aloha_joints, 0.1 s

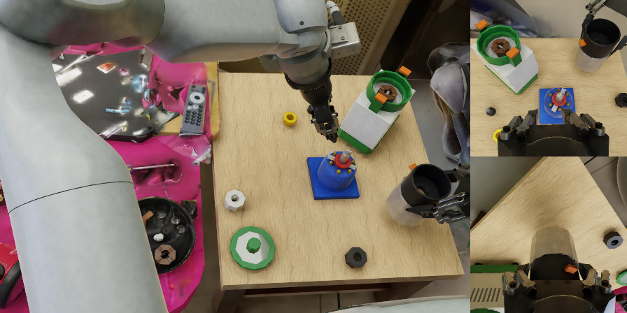R joints -84 -35 12 122 -95 -2 11, 377 -264 100, 36 43 -83, -75 66 1, 75. L joints 130 75 -83 -85 -83 28 32, 486 -109 142, 0 -46 -89, -100 -2 1, 36. Camera 3 205 869, 50 -16 -85, -9 -99 14
[2.273, 1.302, -1.450, -1.478, -1.449, 0.492, 0.554, 0.37, -1.462, -0.616, 0.216, 2.137, -1.659, -0.029, 0.185, 0.78]

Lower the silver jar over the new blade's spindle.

[2.250, 1.392, -1.386, -1.331, -1.429, 0.502, 0.668, 0.38, -1.401, -0.664, 0.248, 2.163, -1.591, 0.016, 0.209, 0.36]
